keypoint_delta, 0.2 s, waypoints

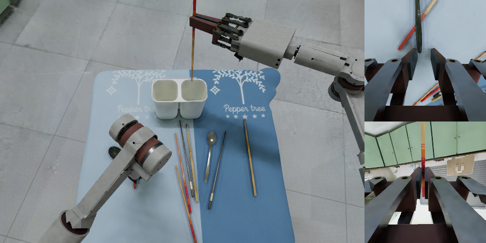R 44 399 403, -87 14 48, -50 -14 -86, 5. L -78 681 143, 1 100 -1, 61 0 79, 23. Camera 718, 3 92 40, 100 -3 0

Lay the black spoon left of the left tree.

R500543490499501497503502504 L500500500503500504497500496
